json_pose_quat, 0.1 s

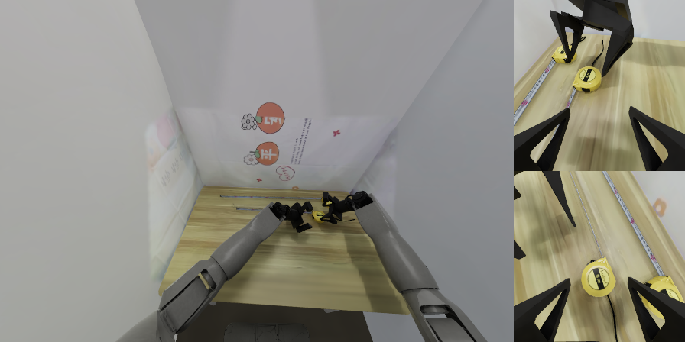R 601 -300 69, 23 53 -82, 92 -40 0, 89. L 556 -197 73, 13 -81 -57, -99 -15 0, 89. Base. Camera 158 61 800, 72 0 -69, 0 -100 0
{"right": {"position": [0.601, -0.300, 0.069], "rotation": [0.166, -0.799, -0.521, -0.250], "gripper": 0.089}, "left": {"position": [0.556, -0.197, 0.073], "rotation": [0.300, 0.674, -0.577, 0.352], "gripper": 0.089}, "base": [0.000, 0.000, 0.000]}

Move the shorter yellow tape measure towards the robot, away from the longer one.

{"right": {"position": [0.604, -0.301, 0.064], "rotation": [0.160, -0.803, -0.515, -0.255], "gripper": 0.090}, "left": {"position": [0.563, -0.199, 0.062], "rotation": [0.300, 0.675, -0.576, 0.352]}}
